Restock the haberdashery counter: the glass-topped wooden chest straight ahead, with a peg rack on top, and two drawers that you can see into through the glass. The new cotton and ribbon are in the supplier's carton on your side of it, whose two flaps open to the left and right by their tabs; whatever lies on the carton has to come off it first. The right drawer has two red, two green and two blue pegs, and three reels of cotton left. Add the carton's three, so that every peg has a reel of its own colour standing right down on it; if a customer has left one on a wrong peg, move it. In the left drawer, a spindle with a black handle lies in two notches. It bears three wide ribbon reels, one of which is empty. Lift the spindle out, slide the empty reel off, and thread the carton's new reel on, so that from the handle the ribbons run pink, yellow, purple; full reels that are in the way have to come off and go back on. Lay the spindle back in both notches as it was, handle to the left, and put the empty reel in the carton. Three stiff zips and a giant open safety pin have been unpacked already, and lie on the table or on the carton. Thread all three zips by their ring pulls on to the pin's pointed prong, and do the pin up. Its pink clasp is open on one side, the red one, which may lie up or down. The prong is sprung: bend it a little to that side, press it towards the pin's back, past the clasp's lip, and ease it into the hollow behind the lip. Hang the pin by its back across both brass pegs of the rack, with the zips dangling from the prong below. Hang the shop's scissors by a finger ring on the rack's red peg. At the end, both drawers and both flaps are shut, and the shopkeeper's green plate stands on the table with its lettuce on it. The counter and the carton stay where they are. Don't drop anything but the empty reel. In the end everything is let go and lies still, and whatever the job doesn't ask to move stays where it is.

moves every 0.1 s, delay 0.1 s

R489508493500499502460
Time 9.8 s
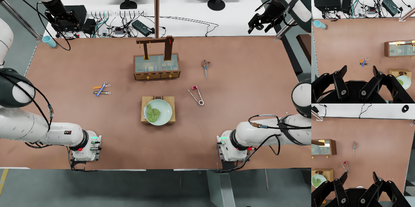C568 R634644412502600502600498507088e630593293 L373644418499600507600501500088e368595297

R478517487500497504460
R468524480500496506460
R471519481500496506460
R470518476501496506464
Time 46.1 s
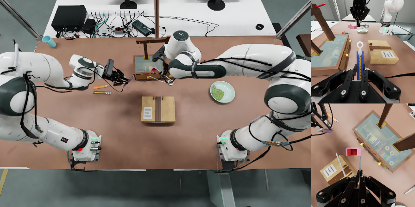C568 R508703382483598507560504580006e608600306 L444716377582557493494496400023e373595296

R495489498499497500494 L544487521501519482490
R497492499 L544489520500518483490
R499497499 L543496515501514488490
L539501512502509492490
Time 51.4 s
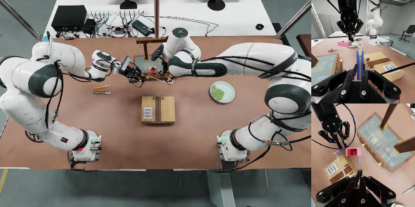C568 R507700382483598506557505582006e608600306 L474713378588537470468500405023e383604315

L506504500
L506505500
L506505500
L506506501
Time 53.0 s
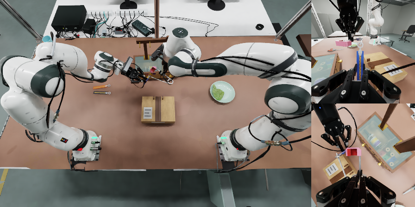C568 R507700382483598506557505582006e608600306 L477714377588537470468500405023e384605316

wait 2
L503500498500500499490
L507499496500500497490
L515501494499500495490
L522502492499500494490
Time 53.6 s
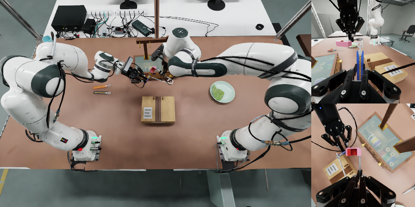C568 R507700382483598506557505582006e608600306 L478714377588536471469499405023e385605317

L528505489498501492490
L531506488498501491490
L533506488498501491490
L533506489499501491490
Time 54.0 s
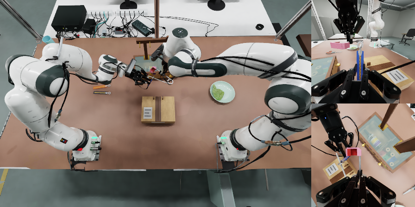C568 R507700382483598506557505582006e608600306 L485715375591530470469499405023e387608319

L532505490499501491490
L532505490499501491490
L529504491499501492490
L527504492499501493490
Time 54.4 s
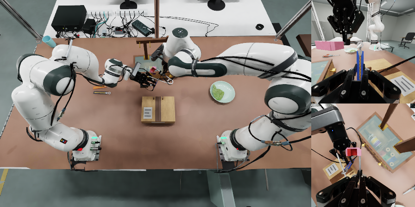C568 R507700382483598506557505582006e608600306 L494717371592523469469499405023e391611322

L522503494500500494490
L518502496500500494490
L513501497500500495490
L510500499500500496490
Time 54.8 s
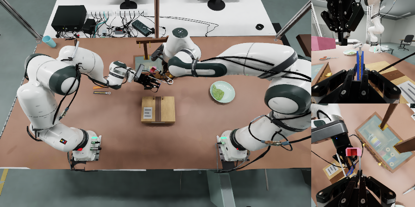C568 R507700382483598506557505582006e608600306 L500719369593519468468499405023e394614325

L507499500501500497490
L506499500
L504499501
L504499500
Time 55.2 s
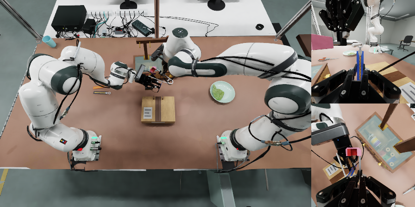C568 R507700382483598506557505582006e608600306 L502719369593517468467499406023e394615326

L503499500501499498515
L503499500501499498515
L503500500500499498515
L501500500500500499508
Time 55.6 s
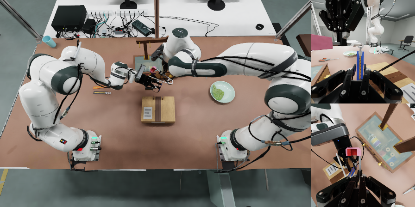C568 R507700382483598506557505582006e608600306 L503719369593516468468500405034e394615326

L486497505
L471494511
L463492512
L453492509501501502500
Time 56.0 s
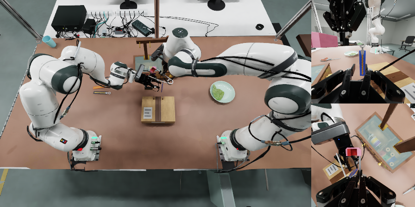C568 R507700382483598506557505582006e608600306 L501719372594516470470500405038e393616327

L446493504501502504500
L449492498501502505500
L446494491502501510506
L444496487504501514506
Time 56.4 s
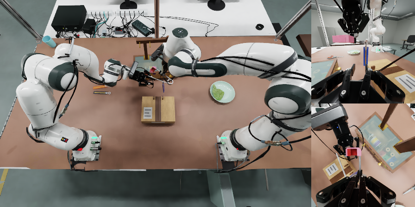C568 R507700382483598506557505582006e608600306 L489719378594517472471501404038e389614327

L447498484504500516506
L445499484504499519500
L443500483503498521500
L446500483502498520500
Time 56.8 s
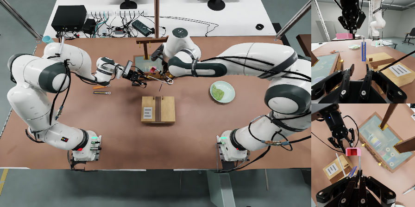C568 R507700382483598506557505582006e608600306 L477721378592531475473503404044e385609321

L444500484502498520500
L442502484503497521500
L446502485502497520500
L445502484502497520500
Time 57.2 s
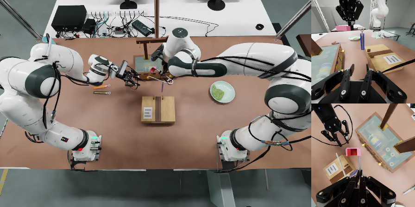C568 R507700382483598506557505582006e608600306 L462724378584550480476502403044e381602312

L444502484502497521500
L447501484502497519500
L446501485502497520500
L445501485502496520500
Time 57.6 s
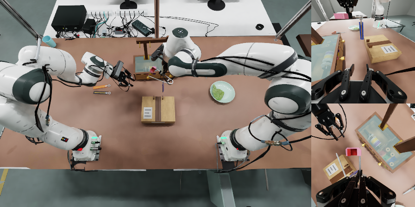C568 R507700382483598506557505582006e608600306 L450726378575564484478501402044e378599306

L448501485502496519500
L447501485502496519500
L445502485502496520500
L448501486502496519500
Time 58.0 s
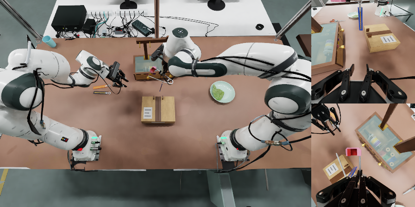C568 R507700382483598506557505582006e608600306 L437729378563577488481500402044e375596300

L447501487502496519500
L445501487503496520500
L448500487502496518500
L447500487502495519500
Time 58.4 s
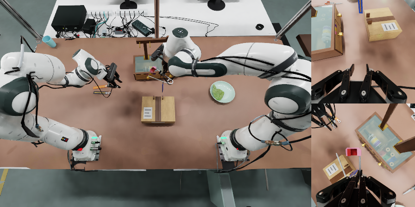C568 R507700382483598506557505582006e608600306 L424732377547588492484500401044e373595295

L445501488502495519500
L448501488502495518500
L447501488503495518500
L446502488503495519500
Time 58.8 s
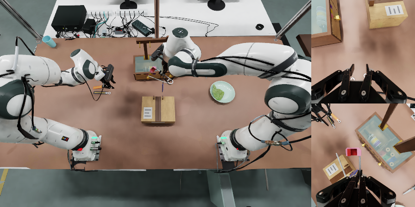C568 R507700382483598506557505582006e608600306 L410734377531595495487499401044e371594291

L452501488503495518500
L451500489502495516500
L450501489502496516500
L451500490502496514500
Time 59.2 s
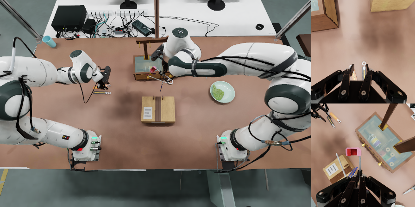C568 R507700382483598506557505582006e608600306 L397736377515599497491498400044e370594290

L450503490502497511500
L449506490502497509500
L452507489502498507500
L462519490502498506500
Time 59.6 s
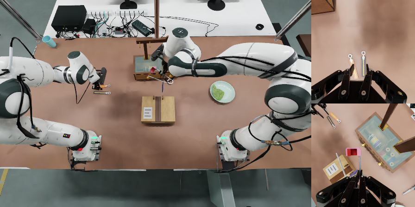C568 R507700382483598506557505582006e608600306 L383739376505600498493498400044e369594291

L473529490502499504500
L484527491501499503500
L489531492
L491529494
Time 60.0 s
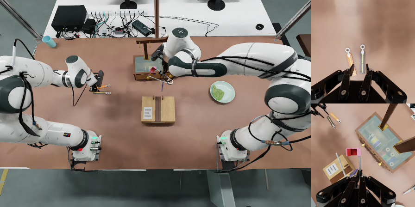C568 R507700382483598506557505582006e608600306 L378745375503600499495500400044e369594294

L491527495
L491520495
L492517495
L492513496
